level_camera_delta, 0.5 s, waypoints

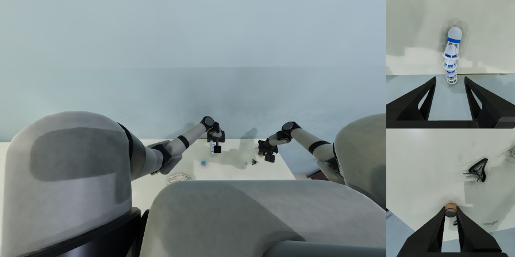R 450 637 384, -1 100 0, -94 -1 35, 23. L 140 588 461, 2 95 31, -100 1 5, 60. Base. Camera 655, -1 71 70, 100 1 0

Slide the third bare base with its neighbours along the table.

R496491500500501501520 L499533515500500501491 B500500500
